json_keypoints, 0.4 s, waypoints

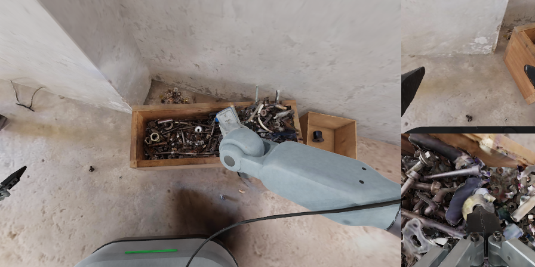R 438 -305 205, 47 -18 -87, 31 -88 36, 0. L 308 324 398, 80 -22 -56, -27 -96 0, 101. Camera 227 -158 868, 27 -1 -96, -5 -100 0
{"right": {"points": [382.1, -283.3, 308.8, 435.0, -296.6, 201.5, 441.2, -314.3, 208.6]}, "left": {"points": [212.2, 350.6, 464.4, 291.6, 265.2, 397.2, 324.8, 382.0, 397.8]}}

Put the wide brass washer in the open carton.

{"right": {"points": [406.5, -267.7, 323.3, 433.3, -293.0, 207.3, 439.4, -329.6, 223.8]}}
